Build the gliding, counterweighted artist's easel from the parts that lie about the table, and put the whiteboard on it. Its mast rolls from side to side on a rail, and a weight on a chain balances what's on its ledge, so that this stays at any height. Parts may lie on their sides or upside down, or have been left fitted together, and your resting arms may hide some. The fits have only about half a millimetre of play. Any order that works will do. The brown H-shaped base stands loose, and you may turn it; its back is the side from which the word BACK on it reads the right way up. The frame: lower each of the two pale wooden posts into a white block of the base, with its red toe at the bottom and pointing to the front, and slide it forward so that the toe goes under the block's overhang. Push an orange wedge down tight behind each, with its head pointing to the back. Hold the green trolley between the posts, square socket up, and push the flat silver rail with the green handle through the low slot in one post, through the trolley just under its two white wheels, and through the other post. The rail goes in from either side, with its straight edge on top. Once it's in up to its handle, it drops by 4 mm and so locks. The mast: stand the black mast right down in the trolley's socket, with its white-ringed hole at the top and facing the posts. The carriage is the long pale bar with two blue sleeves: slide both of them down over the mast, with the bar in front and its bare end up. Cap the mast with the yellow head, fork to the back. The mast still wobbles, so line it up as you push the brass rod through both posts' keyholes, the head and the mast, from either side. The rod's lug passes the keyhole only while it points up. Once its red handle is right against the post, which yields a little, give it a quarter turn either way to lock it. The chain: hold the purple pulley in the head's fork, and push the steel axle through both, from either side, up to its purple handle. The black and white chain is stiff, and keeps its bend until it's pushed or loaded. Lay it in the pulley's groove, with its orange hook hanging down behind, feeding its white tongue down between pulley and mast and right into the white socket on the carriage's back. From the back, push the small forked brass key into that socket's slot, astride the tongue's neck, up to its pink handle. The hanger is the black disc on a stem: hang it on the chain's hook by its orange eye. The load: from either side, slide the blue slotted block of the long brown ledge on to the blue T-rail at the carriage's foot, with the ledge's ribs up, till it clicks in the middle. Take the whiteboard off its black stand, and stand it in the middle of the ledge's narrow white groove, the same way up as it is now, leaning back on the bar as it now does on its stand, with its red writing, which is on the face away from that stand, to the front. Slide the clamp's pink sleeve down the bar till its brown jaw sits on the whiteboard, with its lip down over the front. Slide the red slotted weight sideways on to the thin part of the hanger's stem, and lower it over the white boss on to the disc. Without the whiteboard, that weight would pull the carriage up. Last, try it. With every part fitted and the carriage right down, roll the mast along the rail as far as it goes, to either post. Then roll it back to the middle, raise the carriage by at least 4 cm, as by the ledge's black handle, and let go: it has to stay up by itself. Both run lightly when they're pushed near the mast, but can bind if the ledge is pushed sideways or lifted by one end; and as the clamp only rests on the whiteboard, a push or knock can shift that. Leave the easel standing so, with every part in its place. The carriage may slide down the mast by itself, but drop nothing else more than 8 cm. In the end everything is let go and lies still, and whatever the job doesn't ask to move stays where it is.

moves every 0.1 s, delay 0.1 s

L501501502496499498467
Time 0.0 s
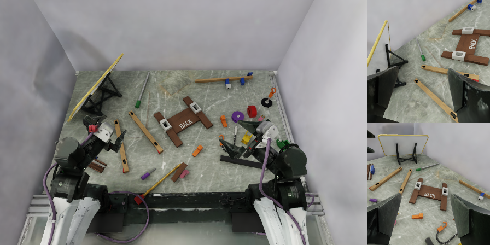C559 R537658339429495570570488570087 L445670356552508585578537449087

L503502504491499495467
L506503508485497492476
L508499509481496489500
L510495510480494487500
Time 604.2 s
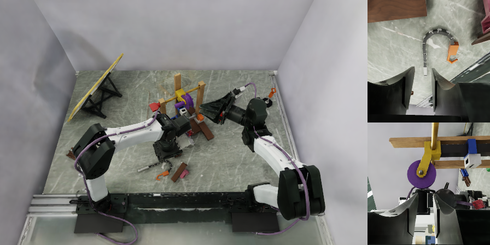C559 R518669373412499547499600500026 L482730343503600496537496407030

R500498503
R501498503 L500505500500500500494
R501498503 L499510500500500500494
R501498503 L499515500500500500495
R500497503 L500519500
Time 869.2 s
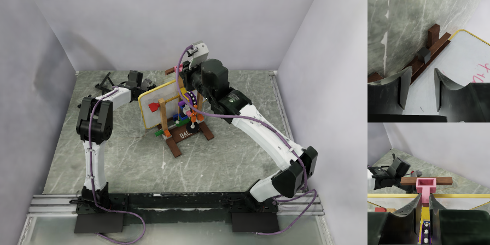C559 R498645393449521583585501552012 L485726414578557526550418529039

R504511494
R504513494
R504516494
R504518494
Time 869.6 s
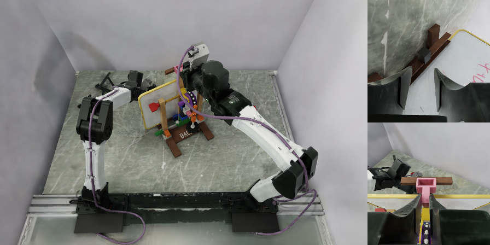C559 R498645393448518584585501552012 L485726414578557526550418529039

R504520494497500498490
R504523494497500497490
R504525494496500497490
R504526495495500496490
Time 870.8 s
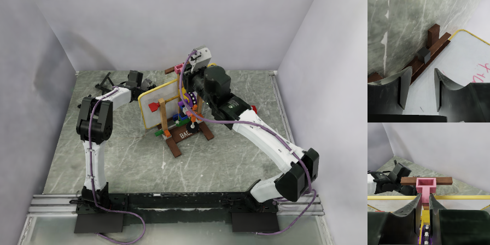C559 R498645392448512585585502552012 L485726414578557526550418529039

R503536495492499493490
R503536495492500493490
R503536495491500493490
R503536494491499493490
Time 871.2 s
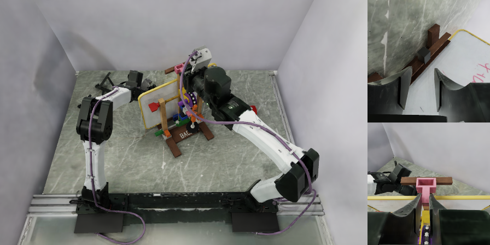C559 R498645393448511585585503552012 L485726414578557526550418529039

R503536494491499493490
R503536495491499493490
R503536495491499493490
R503536495491499493490
R503536494491499493490
R503536495491500492490
R503535495491500492490
R502535496490499492490
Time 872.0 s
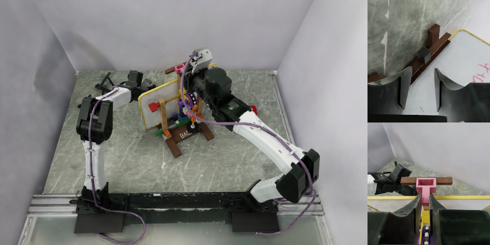C559 R499645392448510585585503552012 L485726414578557526550418529039

R502535496490499492490
R502535496490499492490
R502535496490500492490
R502535496490500492490
R502535496490500492490
R502535496490500492490
R502535496490499492490
R500500500500500500490
R500500500
hold
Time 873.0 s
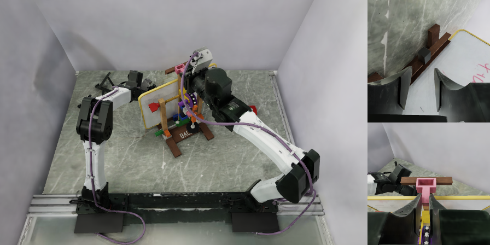C559 R499645392448510585585503552012 L485726414578557526550418529039

hold
hold
R500500500
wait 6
R500500499
R501501498
R501501497498500499490
R502501497
R502502496497500498490
R502503495497500497490
R503504495496500497490
R503505495496500497490
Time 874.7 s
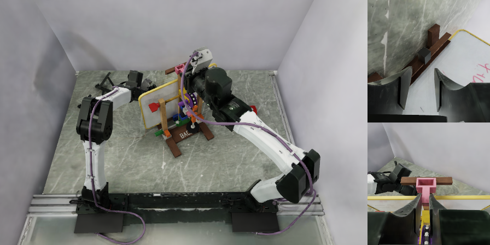C559 R499645392448511585585503552012 L485726414578557526550418529039

R503506494496500496490
R503507494496500496490
R502508495496500496490
R502509495496500496490
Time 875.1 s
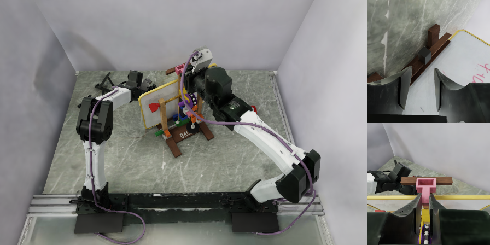C559 R499645392448512584585503552012 L485726414578557526550418529039

R502509495496500496490
R502509495496500496490
R502509495496500496490
R502509496496500496490
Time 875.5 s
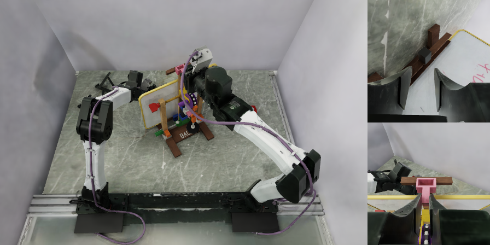C559 R499645392448513584585502552012 L485726414578557526550418529039

R502509496497500497490
R502509496497500497490
R502509496497500497490
R502509495497500497490
R502509496497500497490
R502509496497500497490
R502509496497500497490
R502509495497500497490
R502509496497500497490
R502509496497500497490
R502509496497500497490
R502509496497500497490
R502509496497500497490
R502509497497500497490
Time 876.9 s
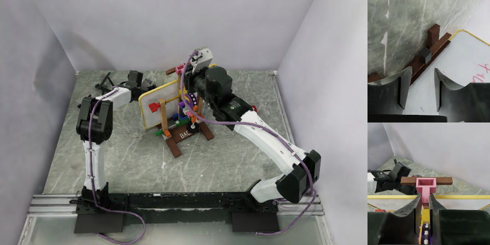C559 R499645391448513584585502552012 L485726414578557526550418529039

R502509497497500497490
R502509497497500497490
R501505498498500497490
R501501498
R501497498
R501495499
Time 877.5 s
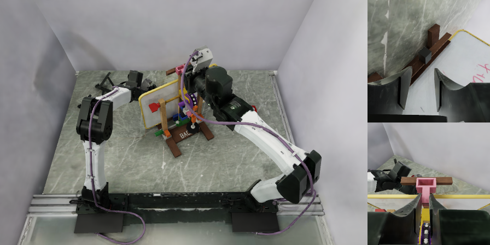C559 R500645391448514584585502552012 L485726414578557526550418529039

R500495499
R499493500
R498482501504500502490
R500475500507500504490
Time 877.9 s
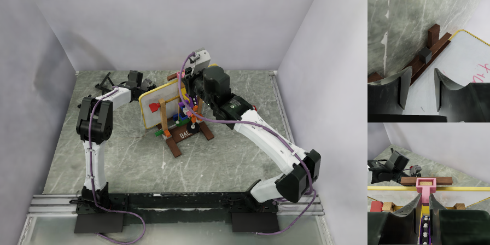C559 R500650390449523583585501552012 L485726414578557526550418529039

R500476501507500504490
R500477500507500504490
R499477500507500504490
R499477500507500504490
R500477500507500504490
R500477501507500504490
R500477501507500504490
R499477500507500504490
R499477500507500504490
R499477500507500504490
R500477501507500504490
R500477501507500504490
R500477501507500504490
R500477500507500504490
R499477500507500504490
R500477500507500504490
R500477501507500504490
R500477501507500504490
R500477501507500504490
R500477500507500504490
R500477500507500504490
R500478500507500504490
R500478501507500504490
R500478501507500504490
R500478500507500504490
R500478500507500504490
R500478501507500504490
R500481501506500504490
R499484501506500504490
R499486501506500504490
R499489501506500503490
R499491501505500503490
R499493501505500503490
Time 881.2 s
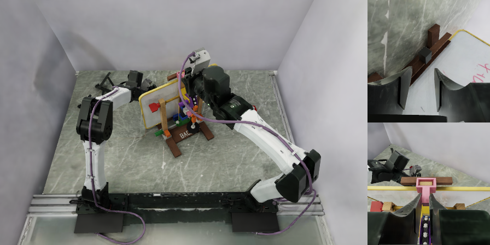C559 R500650391449523583585501552012 L485726414578557526550418529039

R499496501504500502490
R499498501504500502490
R499496501504500502490
R499496501504500502490
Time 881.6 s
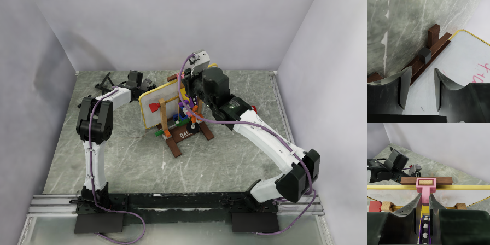C559 R500652391449523583585501552012 L485726414578557526550418529039

R499496501503500502490
R499497501503500502490
R499498501503500502490
R499499501503500502490
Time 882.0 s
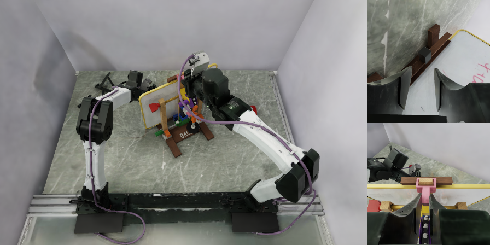C559 R500653391449524583585501552012 L485726414578557526550418529039

R499500501503500502490
R500499501503500502490
R500499501503500502490
R500499501503500502490
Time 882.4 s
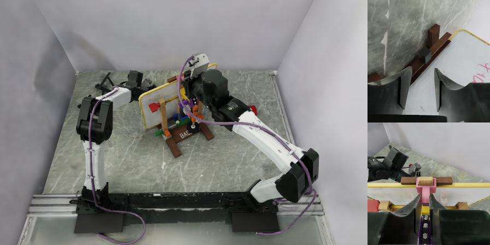C559 R500654391449523583585501552012 L485726414578557526550418529039

R499500500
hold
hold
hold
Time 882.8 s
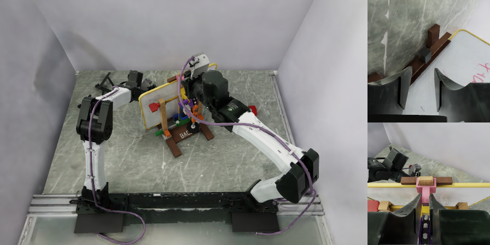C559 R500654391449522583585501552012 L485726414578557526550418529039

hold
hold
hold
hold
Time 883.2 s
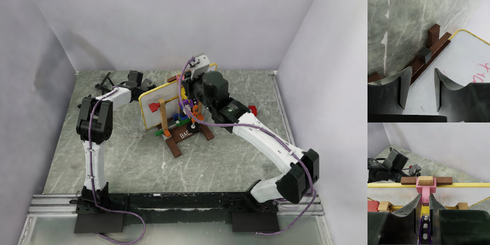C559 R500654391449521584586501552012 L485726414578557526550418529039

hold
hold
R500499500500500500525
R500499500500500500525
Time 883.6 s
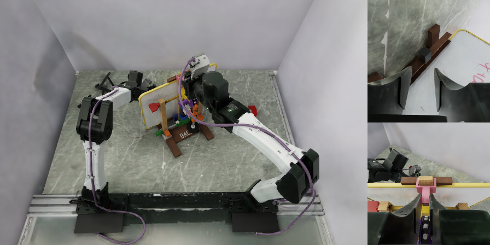C559 R500654391449520584586501552013 L485726414578557526550418529039

R503498495500500500525
R505495490
R508492484
R509488481
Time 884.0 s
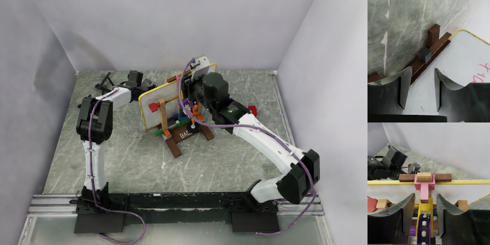C559 R501656390450522584586501551038 L485726414578557526550418529039

R518484476499501503508
R527485474496503505508
R526489479495504505506
R530493495493505507515
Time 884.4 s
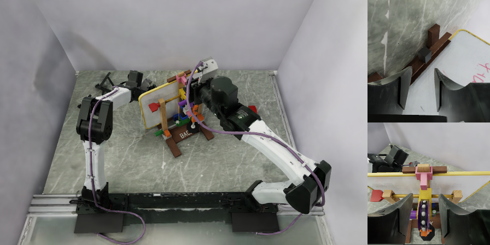C559 R507650382450520584586503551045 L485726414578557526550418529039

R534499512490507508515
R539504524487508509510
R527501518489505509500
R523493515490504512518
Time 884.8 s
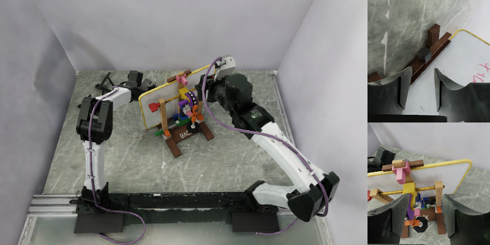C559 R521652388460526588592511539060 L485726414578557526550418529039

R523489515491504514518
R525487515491504515514
R530490517490506516500
R529495516489506517500
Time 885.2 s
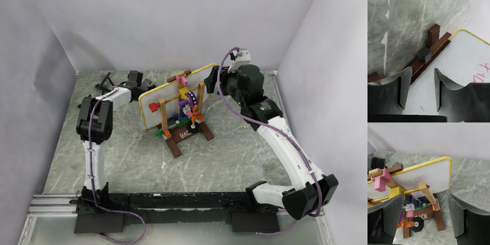C559 R532651393465530589593524529078 L485726414578557526550418529039

R523497514490504515500
R525502514490505516500
R525505513489505517500
R522504512491505515500
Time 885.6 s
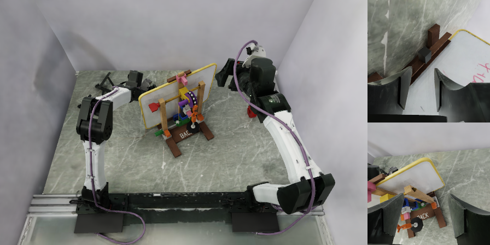C559 R543654398469536588591538516078 L485726414578557526550418529039

R523508512490506516500
R523510512490506516500
R522509511492505515500
R524514511491506516500
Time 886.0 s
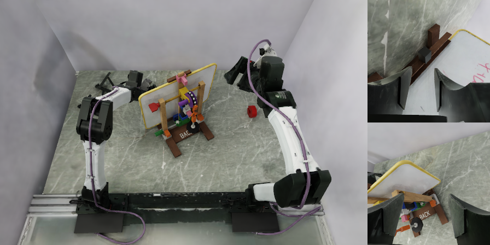C559 R553660402474543587587549502078 L485726414578557526550418529039

R522518510491506516500
R519521508490505515500
R521529507489506516500
R521534506488506517500
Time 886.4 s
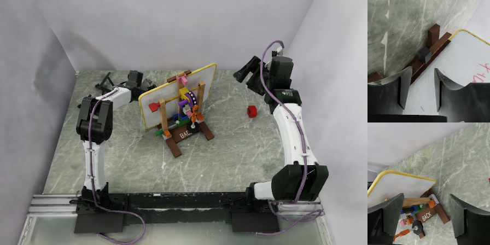C559 R563667404477548585580560488078 L485726414578557526550418529039

R520533505489506516500
R520533504490506516500
R519533503490506516500
R518530503492506516500
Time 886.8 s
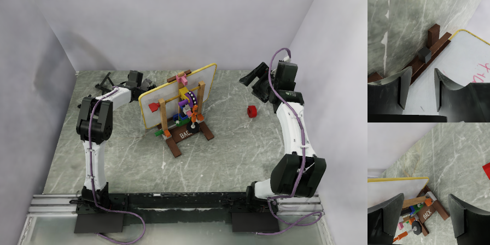C559 R570677404478555580571565475078 L485726414578557526550418529039

R519531503492507516500
R519532502493507517500
R517529502494507516500
R518530501494508516500
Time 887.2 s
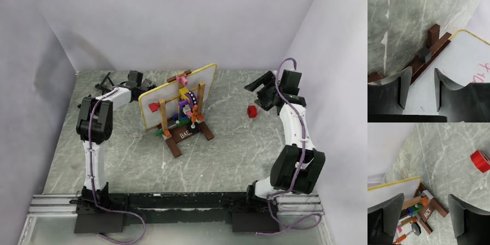C559 R578689403478561576559570460078 L485726414578557526550418529039

R518530500494508517500
R516526500495507516500
R516529498494508517500
R516530496494509517500
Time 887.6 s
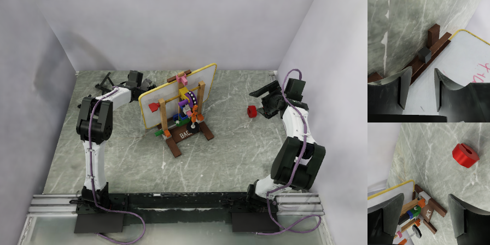C559 R584700401478566572546572448078 L485726414578557526550418529039

R513526496496508516500
R514529495495509517500
R514530495495509518500
R511525497497508516500
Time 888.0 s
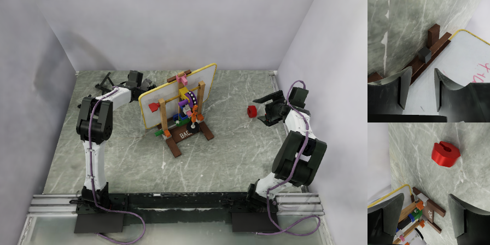C559 R590711398477569569530572438078 L485726414578557526550418529039

R509525502497507515500
R505521507499506513500
R504519511500505511500
R504518509500504510500
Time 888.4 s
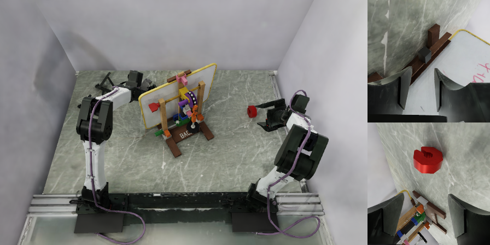C559 R592720397475571566518571432078 L485726414578557526550418529039

R503511508501503508500
R502506510502502506500
R500504511503501505500
R499504512503500505500
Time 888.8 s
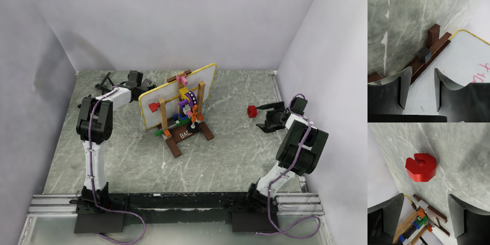C559 R593724398475570567514571430078 L485726414578557526550418529039

R497506512502499504500
R497506511502499504500
R497504512502499504500
R497503512502499504500
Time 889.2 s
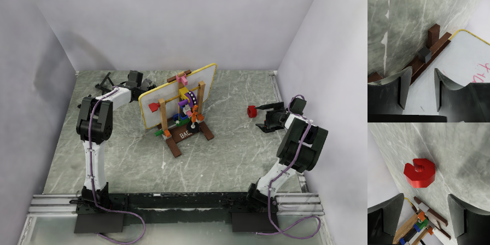C559 R594727400475570567512571430078 L485726414578557526550418529039

R496501511502499503500
R497498510503499503500
R498496509503499503500
R498496508503499503500
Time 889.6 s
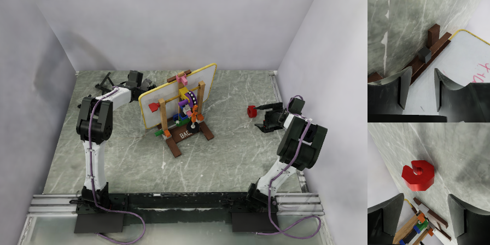C559 R594728401475570567512571430078 L485726414578557526550418529039

R498497507502499503500
R498497507502499503500
R497497507502499503500
R497497507502499503500
R498497507502499503500
R497497506502499503500
R497497506502499503500
R497497506502499503500
R497498506501499503500
R497498506501499503500
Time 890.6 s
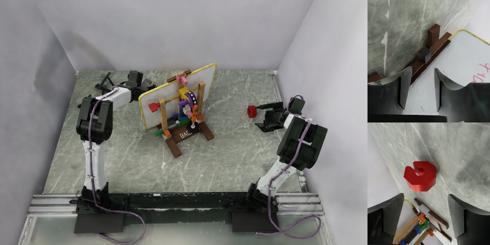C559 R594727401475570567512571431078 L485726414578557526550418529039

R497498505501498503500
R498497505502498502500
R498496505502498502500
R498496506502499502500
R498496506502499502500
R498496505502499502500
R498496505502498502500
R498496505502498502500
R498496505502498502500
R498496505501499502500
R498496505501499502500
R498496505
R498496505
R497498509
R496500513502499502500
